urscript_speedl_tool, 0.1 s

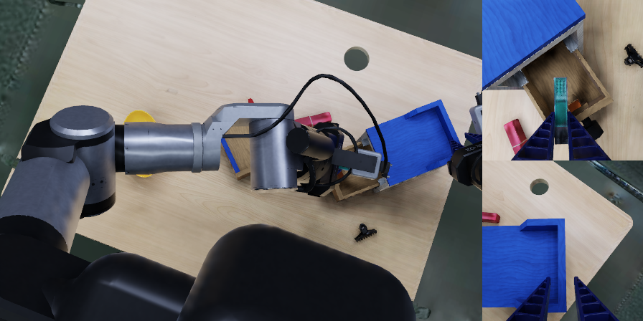R 367 1059 209, -21 81 55, 93 0 36, 27. L 175 1137 178, 51 86 3, -19 15 -97, 15. Camera 1226, 0 99 16, 100 0 0

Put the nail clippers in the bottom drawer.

speedl(in_tool([0.000, 0.000, 0.000, 0.00, 0.00, 0.00]), a=5) # right
rq_move(185) # right
speedl(in_tool([0.021, 0.011, 0.016, 0.00, 0.01, 0.05]), a=5) # left
rq_move(254) # left
